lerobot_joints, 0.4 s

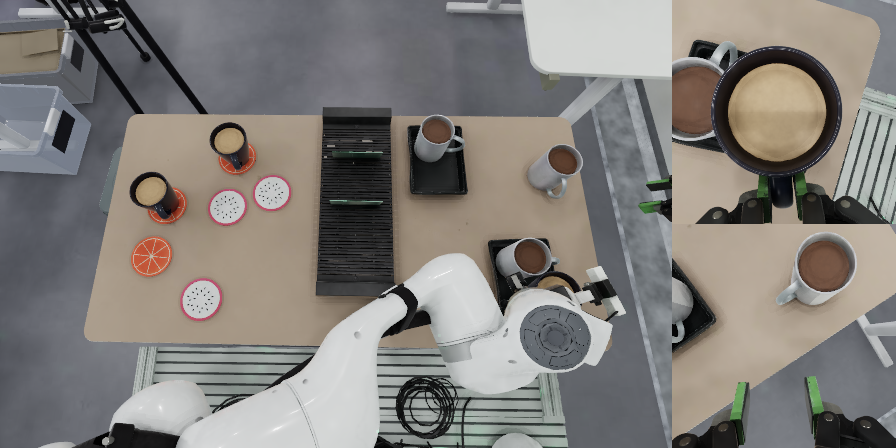R joints 7 2 -34 -113 26 114 -97, 553 -592 198, 19 34 -92, 87 -50 0, 42. L joints -59 41 -9 -72 9 136 -1, 349 -360 132, 15 -39 -91, -93 -37 0, 16. Camera 294 2 855, 29 2 -96, 1 -100 -2
{"right_j1.pos": 6.8, "right_j2.pos": 2.1, "right_j3.pos": -33.8, "right_j4.pos": -112.8, "right_j5.pos": 26.3, "right_j6.pos": 113.6, "right_j7.pos": -97.0, "right_grip.pos": 51, "left_j1.pos": -58.8, "left_j2.pos": 40.8, "left_j3.pos": -9.4, "left_j4.pos": -72.1, "left_j5.pos": 8.6, "left_j6.pos": 136.4, "left_j7.pos": -1.3, "left_grip.pos": 20}

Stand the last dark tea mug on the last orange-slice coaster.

{"right_j1.pos": 6.8, "right_j2.pos": 2.1, "right_j3.pos": -33.8, "right_j4.pos": -112.8, "right_j5.pos": 26.3, "right_j6.pos": 113.6, "right_j7.pos": -97.0, "right_grip.pos": 51, "left_j1.pos": -58.6, "left_j2.pos": 40.4, "left_j3.pos": -9.6, "left_j4.pos": -72.2, "left_j5.pos": 8.5, "left_j6.pos": 136.3, "left_j7.pos": -1.1, "left_grip.pos": 0}
